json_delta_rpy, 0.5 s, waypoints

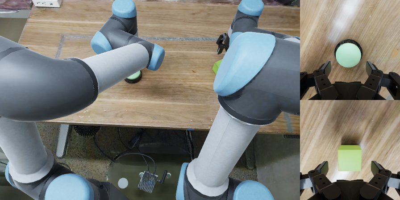R 578 -277 88, 0 1 -100, -87 -49 0, 85. L 543 130 100, 0 0 -100, 87 50 0, 70. Camera -46 26 914, 45 2 -89, 4 -100 0

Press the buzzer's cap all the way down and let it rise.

{"right": {"rotation": {"roll": 0.0, "pitch": 0.0, "yaw": -0.1}}, "left": {"position": {"x": -0.3, "y": 0.1, "z": 4.1}, "grip": 1.00}}
